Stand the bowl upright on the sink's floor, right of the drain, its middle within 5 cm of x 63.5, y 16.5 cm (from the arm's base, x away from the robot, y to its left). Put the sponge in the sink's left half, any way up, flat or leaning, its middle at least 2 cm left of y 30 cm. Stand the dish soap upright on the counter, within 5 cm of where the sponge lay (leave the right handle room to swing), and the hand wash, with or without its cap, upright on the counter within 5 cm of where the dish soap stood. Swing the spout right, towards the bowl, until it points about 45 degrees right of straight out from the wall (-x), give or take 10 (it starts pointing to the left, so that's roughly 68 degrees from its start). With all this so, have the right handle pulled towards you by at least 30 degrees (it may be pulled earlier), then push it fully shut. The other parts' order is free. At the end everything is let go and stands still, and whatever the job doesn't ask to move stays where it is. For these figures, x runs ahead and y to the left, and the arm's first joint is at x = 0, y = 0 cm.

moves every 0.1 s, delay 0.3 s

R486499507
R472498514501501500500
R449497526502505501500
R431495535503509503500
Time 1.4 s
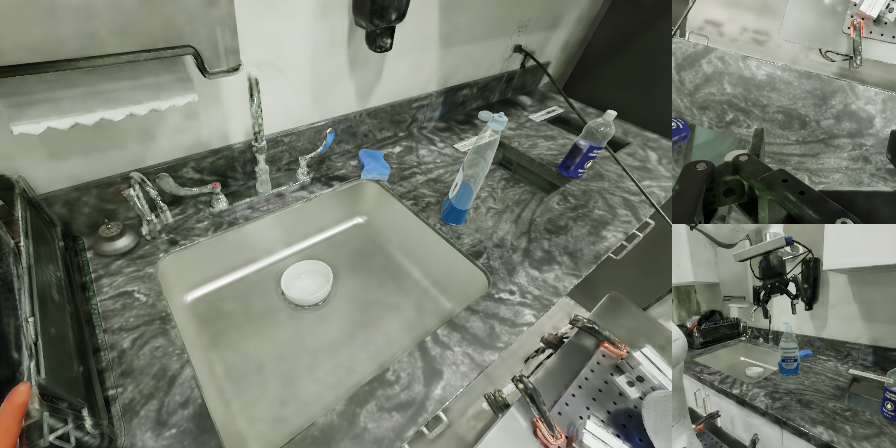C545 R631544357526597504435520427088e662474247

R421495543503514504500
R417495548503517505500
R417498551503521505500
R417501553503523506500
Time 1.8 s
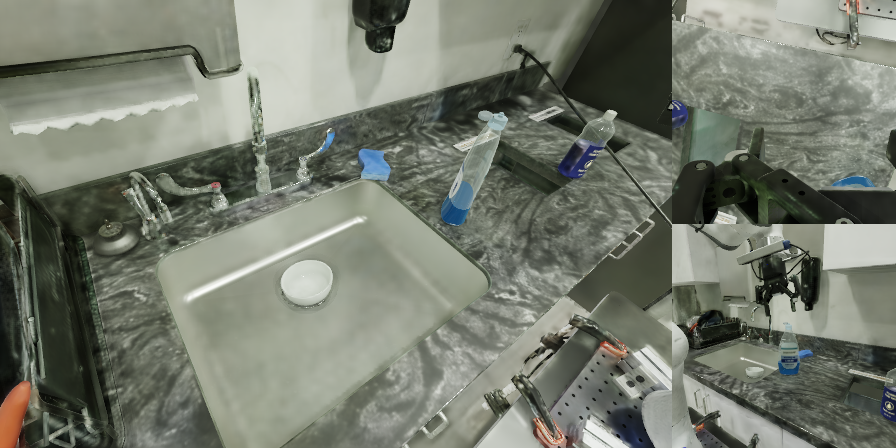C545 R619543363524597506431522431088e658471253

R418508554503525507500
R419513555504526507500
R422522553504525507500
R423529552504524507500
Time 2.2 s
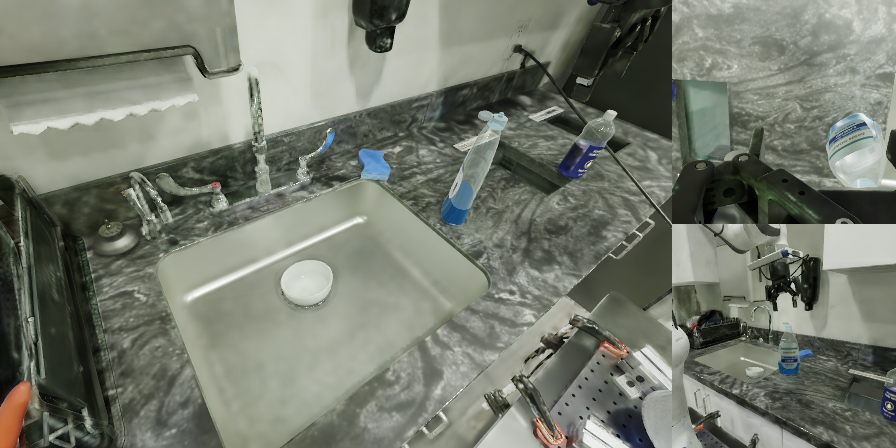C545 R596543375520598507418521446088e646466269

R426538548504523507500
R428543546504522507500
R430548543504520507500
R432551541504519507500
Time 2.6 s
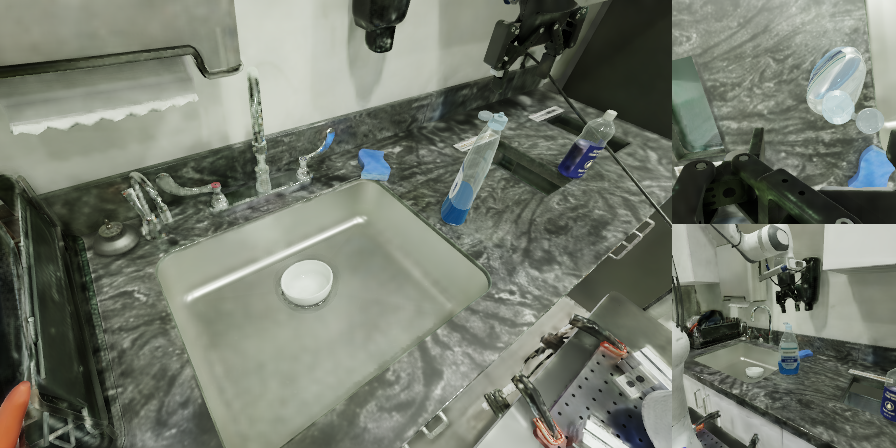C545 R575550390516598508407517468088e633466287

R434555539505517507500
R436557538505516506500
R440559536506515505500
R443560535506513504500
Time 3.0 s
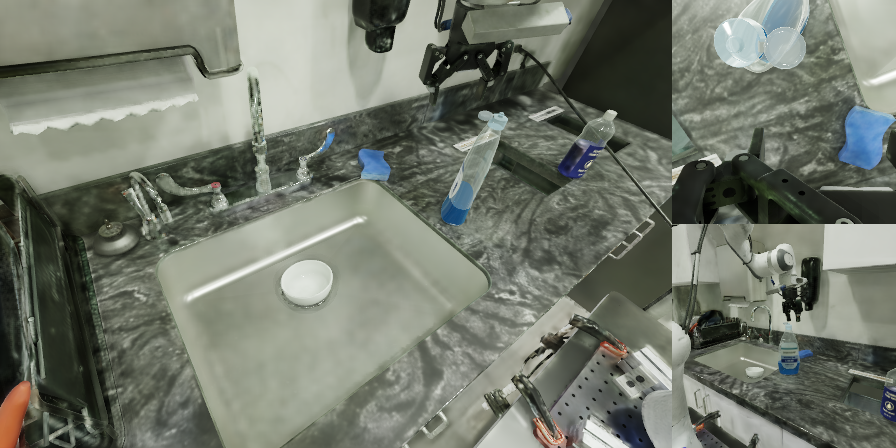C545 R553567402510599510401511490088e620472304

R454552531506511503500
R463545527506508502500
R478526521505506501500
R488510516504504500500
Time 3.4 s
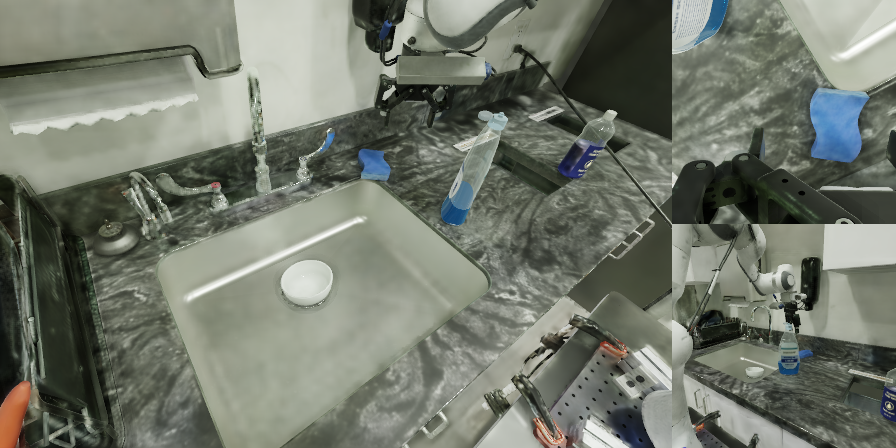C545 R538583409506599513400506502088e611480315

R495499512503502499500
R498494509503501499500
R500495507
R501497505
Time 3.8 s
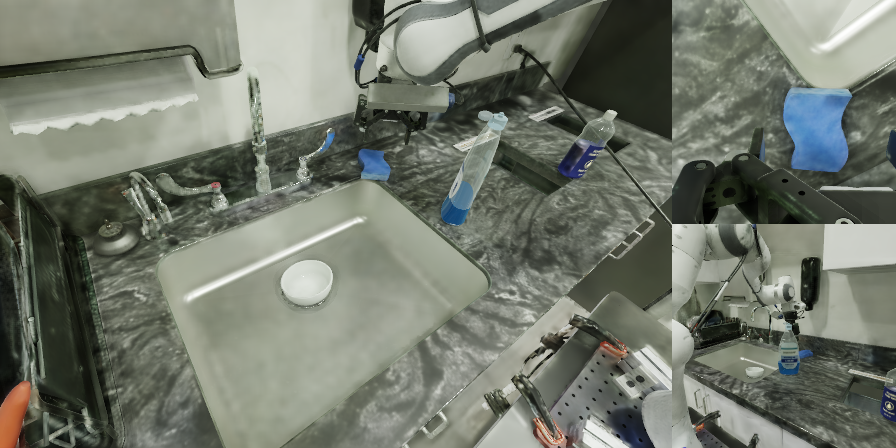C545 R531593413505599515400504507088e605486321

R501499503
hold
hold
hold
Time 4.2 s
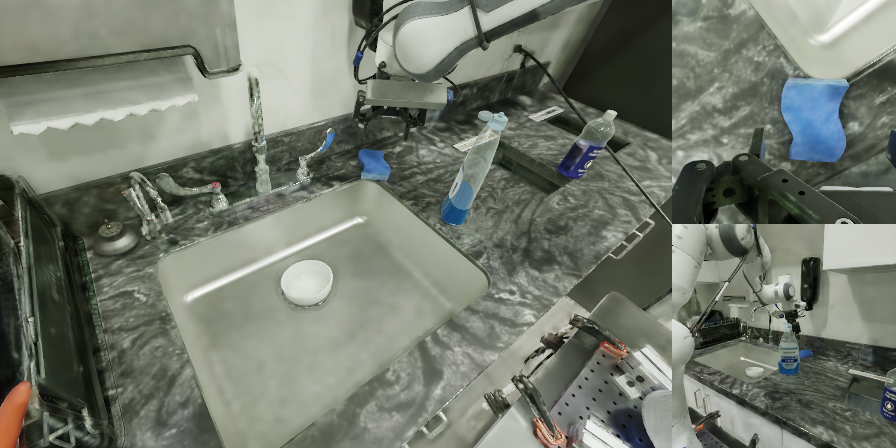C545 R531592415505598517400504507088e605487321

hold
hold
hold
hold
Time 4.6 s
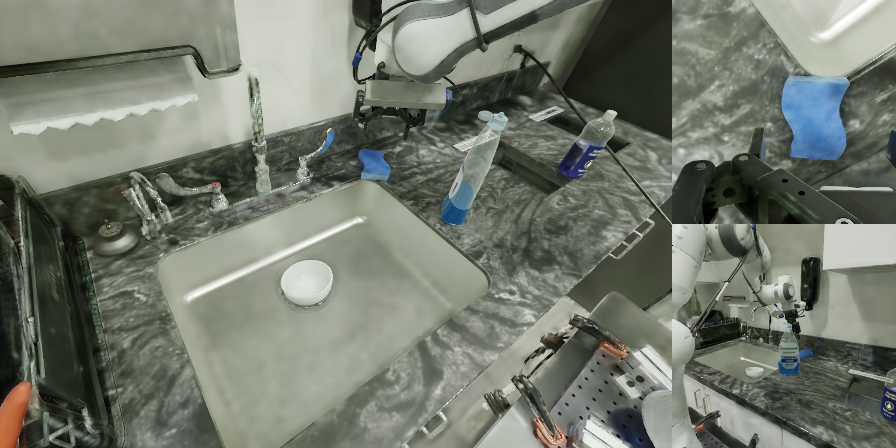C545 R531592415506598517400504508088e604487321

hold
R501512504499497500500
R501525508499494500500
R501541514500490500500
R500552519500487501500
R499555521500490502500
R499554520500493502500
R498546518501495502500
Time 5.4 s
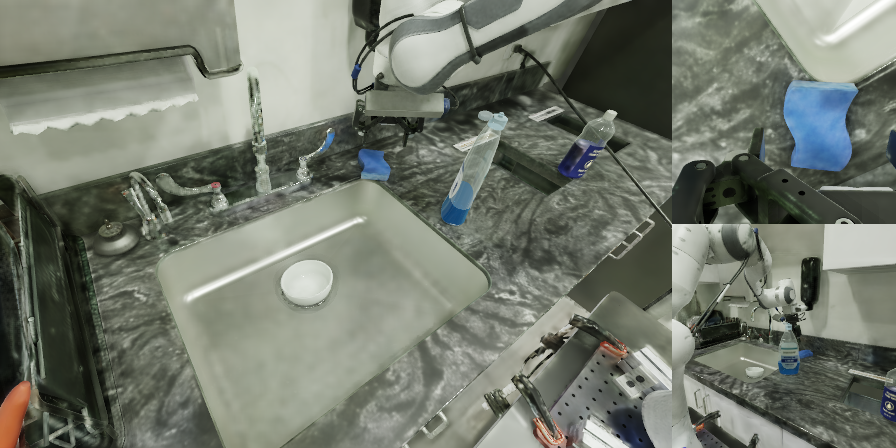C545 R531599416507598517400506504088e603490323

R497538515501496502500
R496523511501497503500
R496511509501497503500
R497503508501497503460
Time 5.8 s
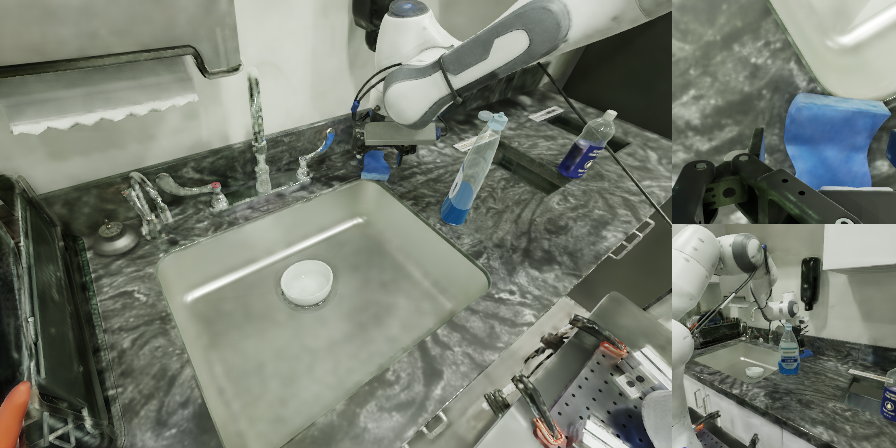C545 R532617420507598516400507498088e599498329

R498499506501497503460
R499498505501498502460
R499499505501498502460
R500494504501498502460
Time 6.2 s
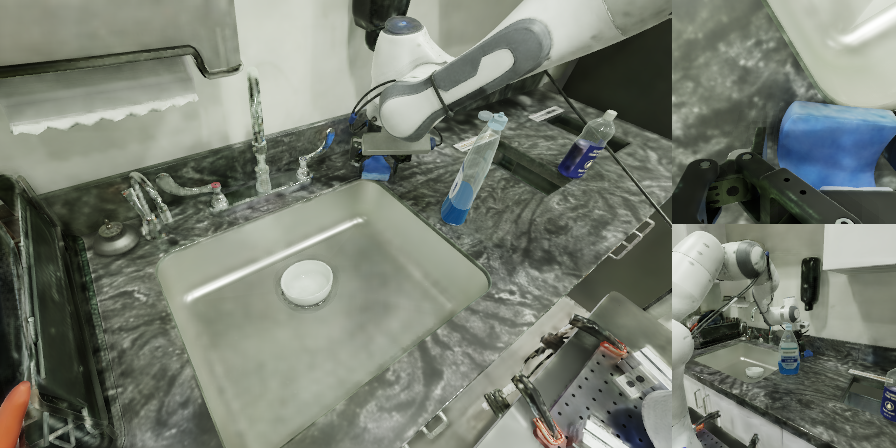C545 R532620421506598516400507498080e598501331

R501488503500498502460
R500476503500498502460
R501464501500498502460
R502468498
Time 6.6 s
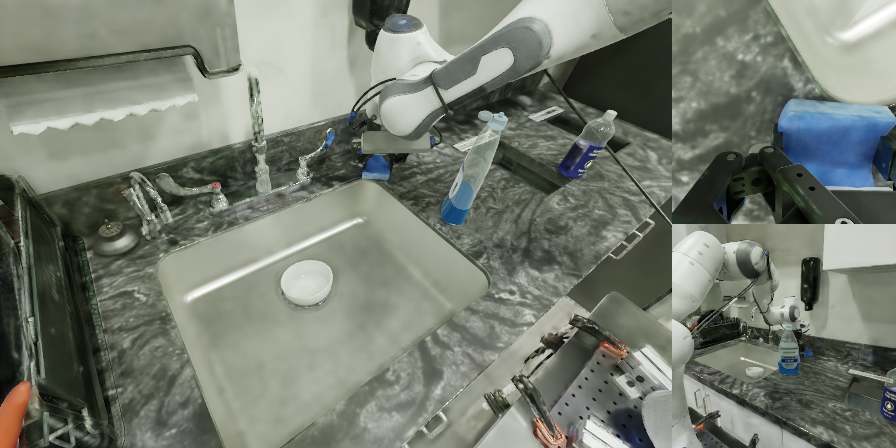C545 R531619422506598517400506498063e598501331

R504476494
R505486492
R505493491
R504496491
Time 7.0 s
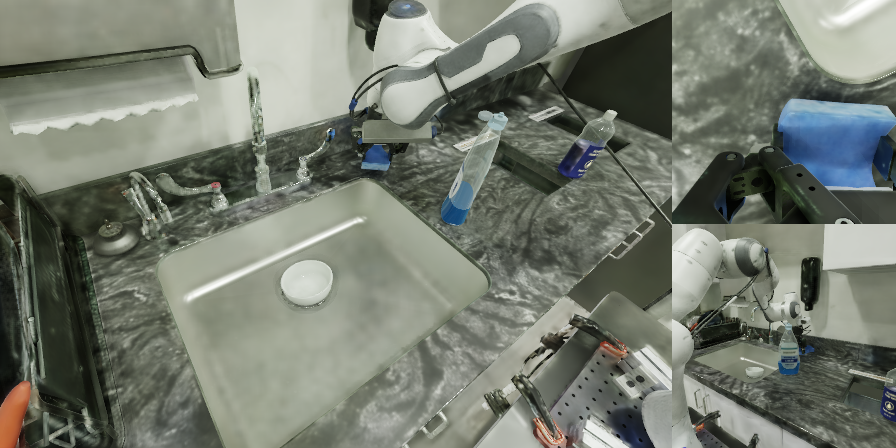C545 R530613424504598519400505497063e599499330

R503497492
R502498493
R501498496
R500499498
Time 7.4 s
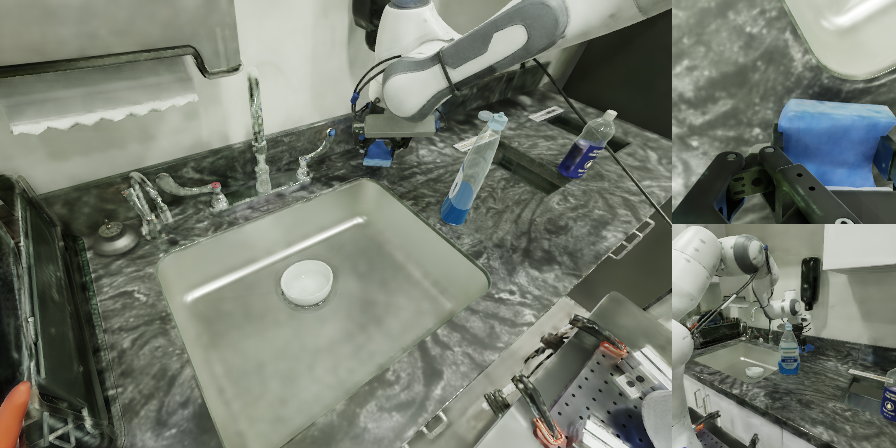C545 R531611423504598518400505496063e600497329

hold
hold
hold
hold
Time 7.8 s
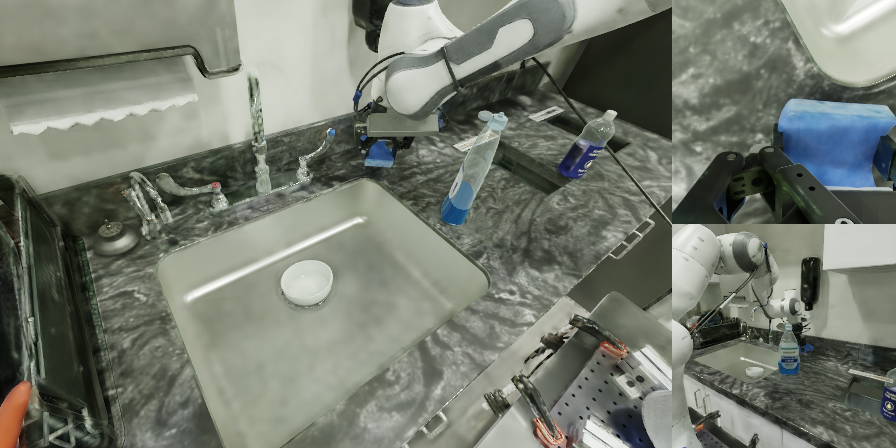C545 R532610422504598517400504496063e601496329

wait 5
R495499490500498500490
R490498479500496500490
R481499457499492501490
R475499439499489501490
R471500426500485501490
R469502421501482501490
R470504420501479501490
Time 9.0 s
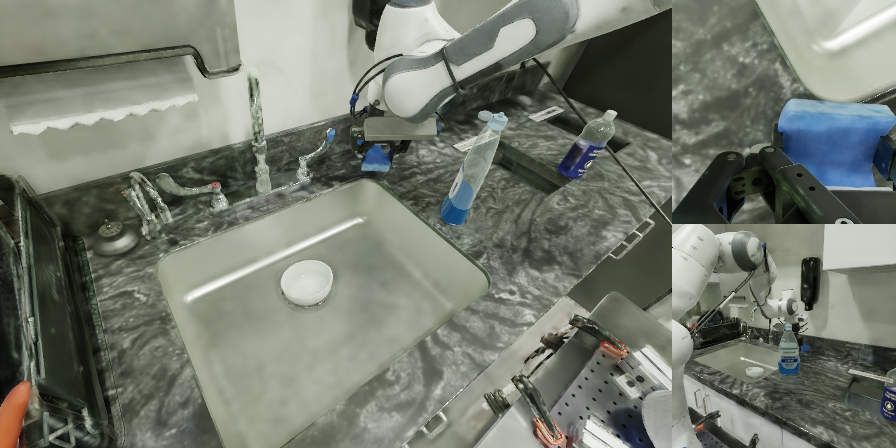C545 R528611415503599515400504492063e601495327

R472507422501477501490
R472511426502473501490
R471514429503469500490
R470521432503464500490
